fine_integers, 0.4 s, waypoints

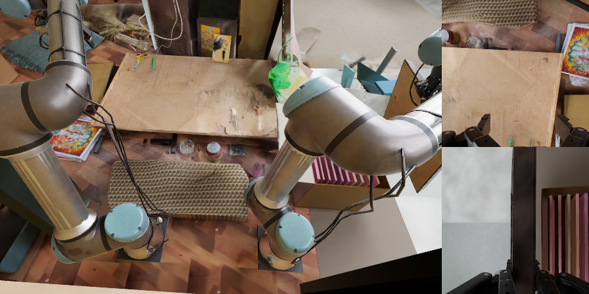R 417 -708 402, 0 -29 -96, 1 96 -29, 27. L 621 568 383, 20 -22 -96, -5 97 -23, 88. Camera -197 -24 924, 57 1 -82, 6 -100 3
41696,-70785,40225,209,31056,-4671,2677,62081,56814,38322,-1086,29301,-3338,8760

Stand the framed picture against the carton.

42236,-71118,25246,60,31122,-4516,33,62079,56812,38318,-1070,29297,-3341,8760
